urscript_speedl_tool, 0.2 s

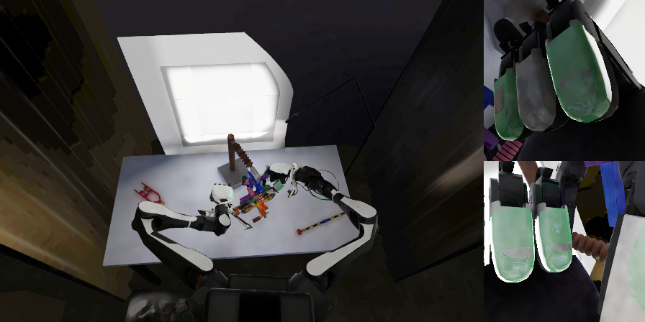R 114 1162 639, -85 20 -48, 48 -4 -87, 24, tips 45 102 73, 49 52 78, 24 79 11, 36 79 -5, 51 78 -21. L -89 1184 570, 17 96 23, -11 -22 97, 50, tips 19 -114 69, 21 -36 73, 16 -78 7, 32 -76 -5, 50 -74 -17. Camera 1306, 0 83 56, 100 0 0

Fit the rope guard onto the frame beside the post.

speedl(in_tool([0.003, 0.001, -0.001, 0.02, 0.02, 0.01]), a=5) # right
rq_move(169) # right
set_thumb([0.000, 0.005, 0.001]) # right
set_index([0.000, 0.000, 0.000]) # right
set_middle([0.000, 0.000, 0.000]) # right
set_ring([0.000, 0.000, 0.000]) # right
set_little([0.000, 0.000, 0.000]) # right
speedl(in_tool([0.068, 0.054, 0.022, 0.14, 0.14, -0.02]), a=5) # left
rq_move(99) # left
set_thumb([0.000, 0.000, 0.000]) # left
set_index([0.000, 0.000, 0.000]) # left
set_middle([0.000, 0.000, 0.000]) # left
set_ring([0.000, 0.000, 0.000]) # left
set_little([0.000, 0.000, 0.000]) # left
